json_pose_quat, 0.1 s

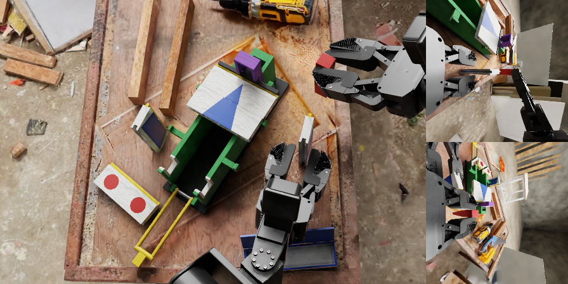R 469 -218 163, 70 57 -42, 63 -77 0, 22. L 376 -146 57, 75 -51 -42, -57 -82 0, 28. Camera 141 -52 849, 36 5 -93, -29 -94 -17
{"right": {"position": [0.469, -0.218, 0.163], "rotation": [0.179, -0.794, -0.285, -0.506], "gripper": 0.022}, "left": {"position": [0.376, -0.146, 0.057], "rotation": [0.161, 0.806, -0.249, 0.512], "gripper": 0.028}}

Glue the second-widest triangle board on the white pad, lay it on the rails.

{"right": {"rotation": [0.179, -0.795, -0.285, -0.506], "gripper": 0.006}, "left": {"position": [0.381, -0.150, 0.055], "rotation": [0.162, 0.806, -0.249, 0.512]}}
